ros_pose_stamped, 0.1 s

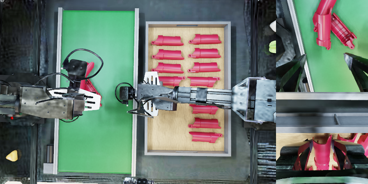R 26 -57 32, 0 -25 -97, 100 0 0, 37. L 13 221 163, 15 21 -97, -11 -97 -22, 64. Camera 10 -1 885, 3 3 -100, 2 -100 -3
right_pose: {position: {x: 0.0264, y: -0.0567, z: 0.0321}, orientation: {x: 0.700, y: 0.703, z: -0.091, w: 0.088}}
right_gripper: {position: 0.0372}
left_pose: {position: {x: 0.0125, y: 0.2211, z: 0.1626}, orientation: {x: -0.990, y: 0.060, z: -0.067, w: 0.109}}
left_gripper: {position: 0.0637}

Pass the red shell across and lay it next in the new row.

right_gripper: {position: 0.0500}
left_pose: {position: {x: 0.0126, y: 0.2211, z: 0.1629}, orientation: {x: -0.990, y: 0.060, z: -0.066, w: 0.108}}
left_gripper: {position: 0.0642}
